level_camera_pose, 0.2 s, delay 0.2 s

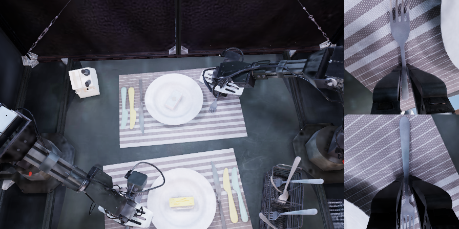R 157 919 527, 8 97 23, 92 1 -38, 5. L -146 919 82, 2 100 -1, 94 -2 -33, 4. Camera 933, -2 90 43, 100 2 0
R539730382508597523592501462005 L463730271502600499594498467004

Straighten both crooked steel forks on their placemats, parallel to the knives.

R550730379500597525600501499000 L465730274500600500600500503000
